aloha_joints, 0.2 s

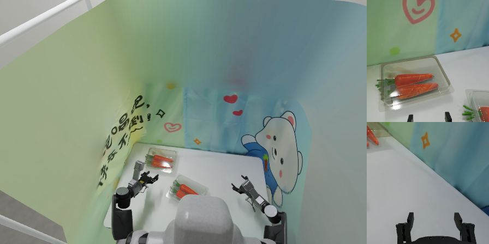R joints -28 12 24 -122 -11 13 52, 393 -238 134, 79 44 -43, 58 -77 28, 70. L joints 20 17 -25 -124 -3 50 -48, 403 285 141, 74 -35 -58, -38 -92 8, 57. Camera -78 56 1208, 65 5 -76, 6 -100 -1
[0.357, 0.302, -0.428, -2.166, -0.046, 0.870, -0.837, 0.82, -0.481, 0.205, 0.413, -2.135, -0.186, 0.226, 0.906, 1.00]

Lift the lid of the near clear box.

[0.459, 0.263, -0.449, -2.208, -0.066, 0.811, -0.867, 0.70, -0.599, 0.202, 0.377, -2.141, -0.214, -0.032, 0.898, 1.00]
